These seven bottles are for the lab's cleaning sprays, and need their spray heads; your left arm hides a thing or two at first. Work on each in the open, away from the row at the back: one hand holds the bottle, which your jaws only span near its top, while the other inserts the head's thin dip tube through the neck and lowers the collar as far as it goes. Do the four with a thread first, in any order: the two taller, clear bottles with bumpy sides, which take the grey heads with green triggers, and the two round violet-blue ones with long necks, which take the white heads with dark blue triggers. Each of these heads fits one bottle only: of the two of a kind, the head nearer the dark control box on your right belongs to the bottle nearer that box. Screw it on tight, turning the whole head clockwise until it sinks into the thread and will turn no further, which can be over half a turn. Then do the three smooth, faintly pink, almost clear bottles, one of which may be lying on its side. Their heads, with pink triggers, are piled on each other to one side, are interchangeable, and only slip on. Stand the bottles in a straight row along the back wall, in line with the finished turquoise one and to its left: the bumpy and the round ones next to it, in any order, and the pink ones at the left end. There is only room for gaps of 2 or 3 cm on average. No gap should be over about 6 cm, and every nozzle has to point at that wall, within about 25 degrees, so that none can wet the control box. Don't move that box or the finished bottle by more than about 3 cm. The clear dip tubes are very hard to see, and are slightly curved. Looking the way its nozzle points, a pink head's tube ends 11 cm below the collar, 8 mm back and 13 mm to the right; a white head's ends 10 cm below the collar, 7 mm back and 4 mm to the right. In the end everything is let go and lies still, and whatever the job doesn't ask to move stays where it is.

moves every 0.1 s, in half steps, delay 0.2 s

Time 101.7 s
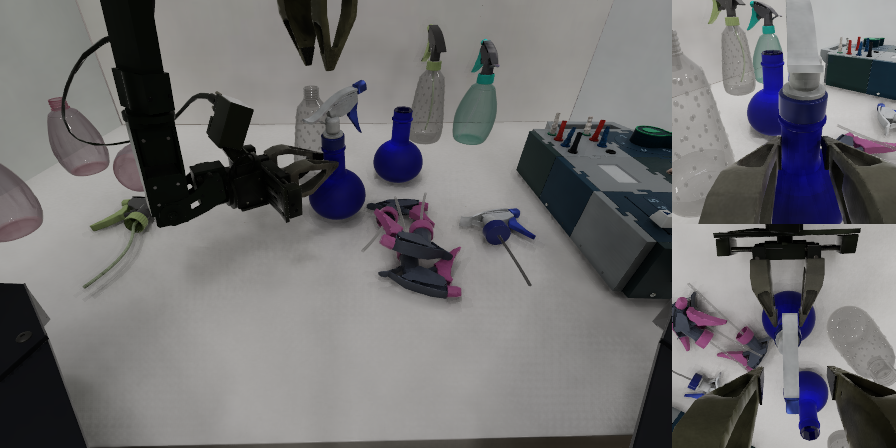C537 R500527363501600500446501584044 L503560362583504555556499417026

R517572500497504498500
R516574499497504498500
R516574499495502496500
R512562494494502495500
R510550493494502495500
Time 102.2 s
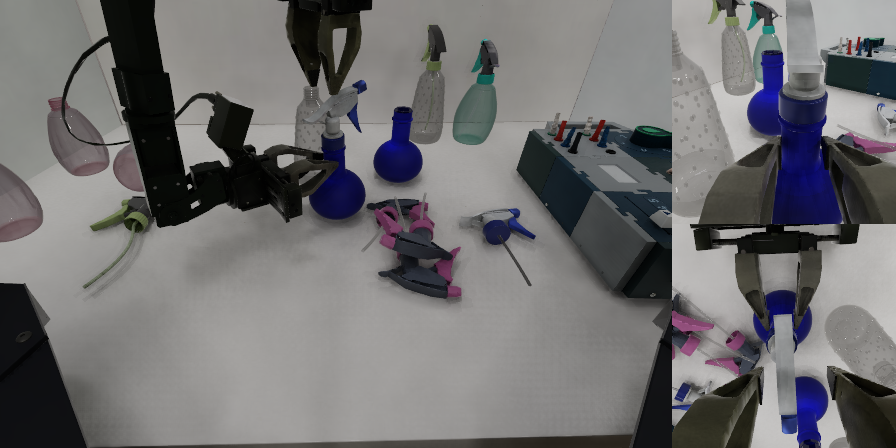C537 R501536365499600501448498585044 L503560362583504555556499417026

R509538492494500495500
R509532492494500495500
R510528490494500495460
R507526488495500496460
R507526488495500496469
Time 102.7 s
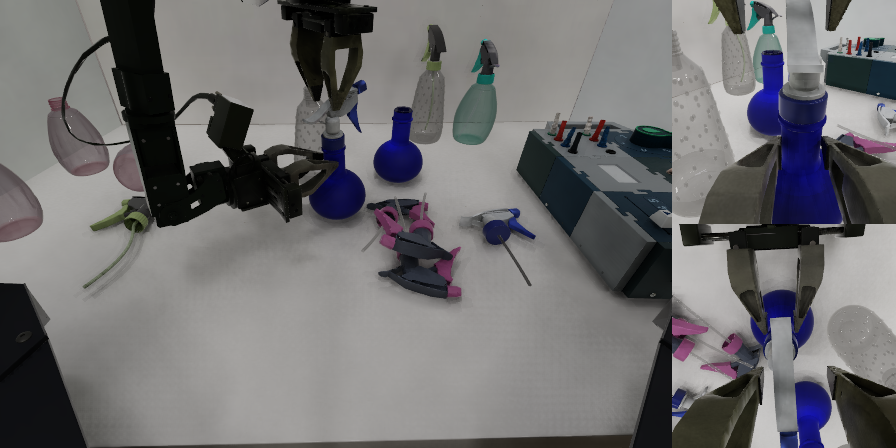C537 R502539365499600501448499586023 L503560363583505556556499417026

R507524490495500496486
R506522495495500496486
R505520494497500498486
R506522492 L504500498500500500530
R505520494 L501500498500500500530
R506520492 L501500498500500500525
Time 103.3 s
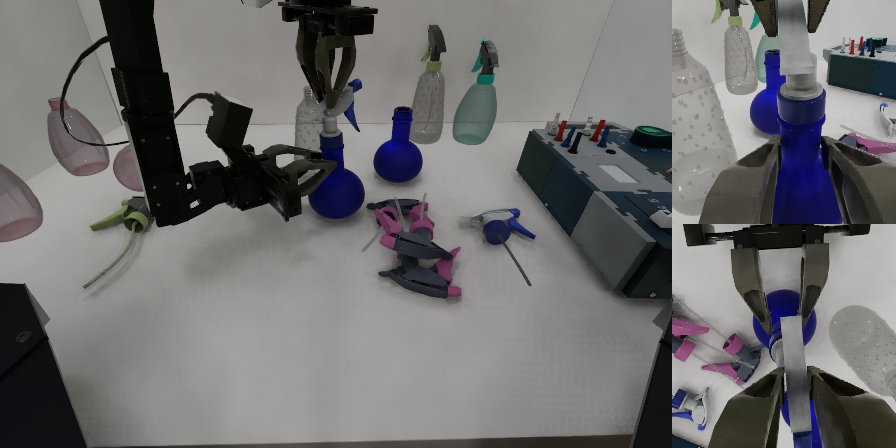C537 R502540365499600501448499586015 L503560363583505556556499417030

R507522490495500494490 L498500503500498500506
R506522489494500495490 L496498505
R506520489494500495490 L495498504
R506522489495500496490 L498498503
R506518489495500496490 L504502505
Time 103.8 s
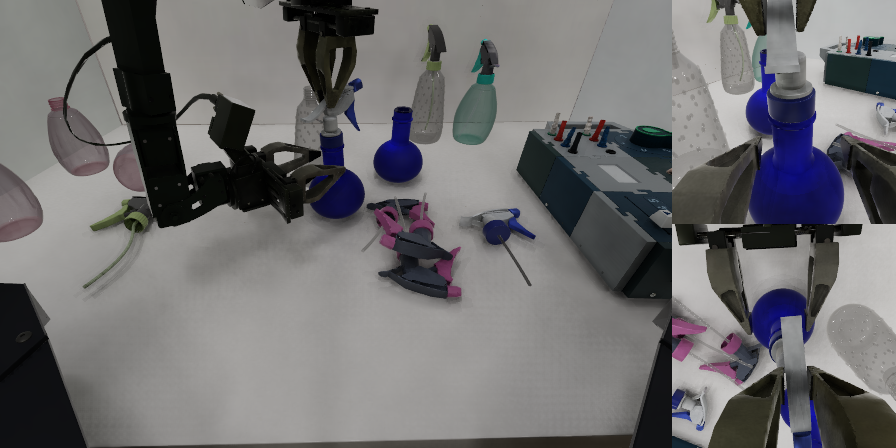C537 R502540366499600501449499586015 L503560362583505555556499417055

R504510491495500496490 L510502510
R506508489495500496490 L516504512
R504504491495500496490 L519506512
R502506491 L515506506
R500506493 L509504504
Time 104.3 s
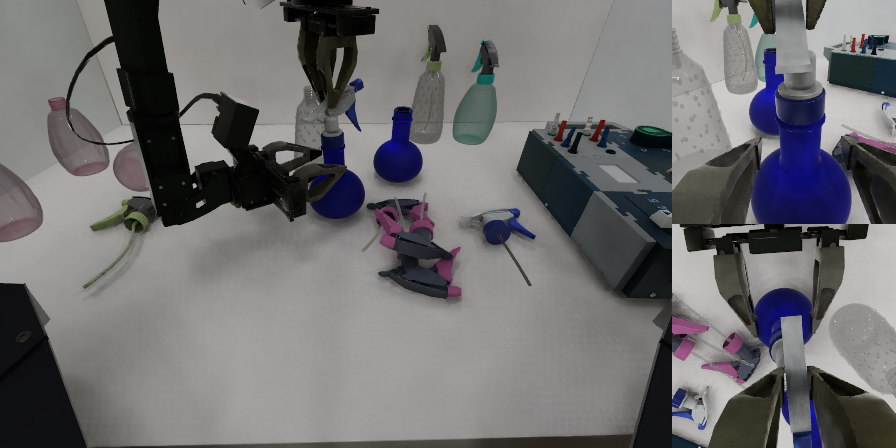C537 R503540365500600500449500586015 L505561364582505556556499417055

R499506494497462498490 L506500502
R498504493498426499490 L504500501
R498504493498406499490 L504500501
R496506492498402499490 L504498501
R496506489498400499490
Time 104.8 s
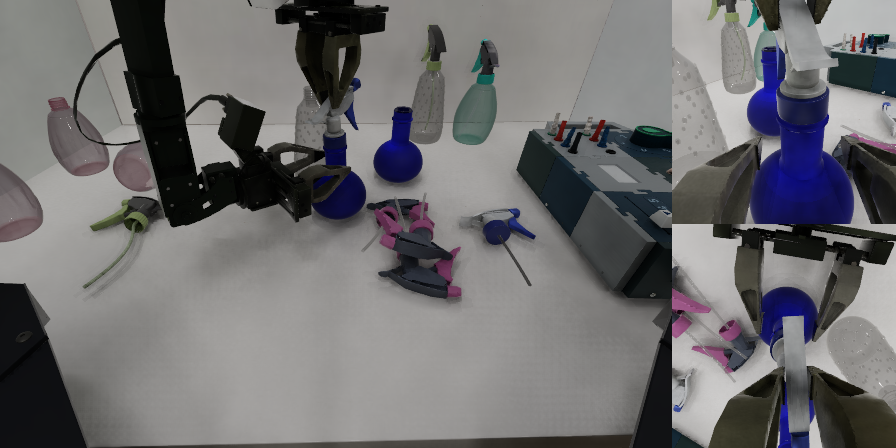C537 R503540365500600500421501561015 L506561364583505556556499417055

R497504490498400499490
R497504488500400497490
R500504487500400497490
R500514487500436497490
R502522491498474499490
